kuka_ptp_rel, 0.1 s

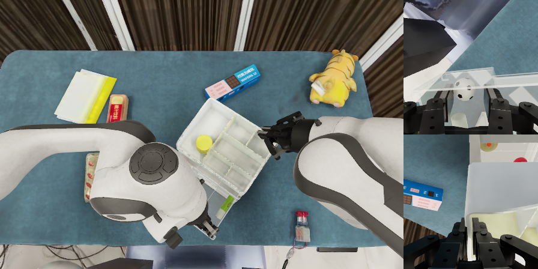R joints 45 -33 -43 -162 28 158 56, 432 -153 242, 34 54 -77, -85 53 0, 5. L joints 73 73 -102 -161 60 116 94, 217 -13 162, -20 -24 -95, 64 70 -31, 32. Camera 192 -17 845, 35 3 -94, 7 -100 -1

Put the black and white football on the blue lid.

R: GRIP(0.0)
L: PTP_REL {A1 0.06, A2 -0.17, A3 -0.03, A4 -0.01, A5 -0.10, A6 0.13, A7 0.10}
L: GRIP(31.6)
